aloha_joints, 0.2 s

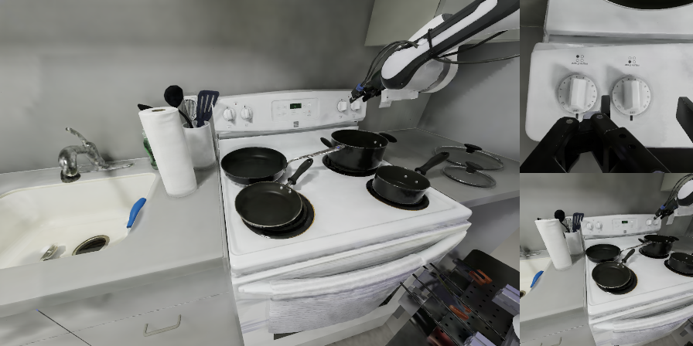R joints -1 8 -13 -120 12 176 -12, 713 -192 248, 72 -18 -67, 25 97 0, 62. Camera 190 575 404, 75 -40 -53, -48 -88 -2
[-0.018, 0.147, -0.228, -2.088, 0.210, 3.072, -0.216, 0.69]

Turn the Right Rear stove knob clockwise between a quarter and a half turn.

[0.013, 0.191, -0.259, -2.059, 0.184, 3.122, -0.160, 0.69]
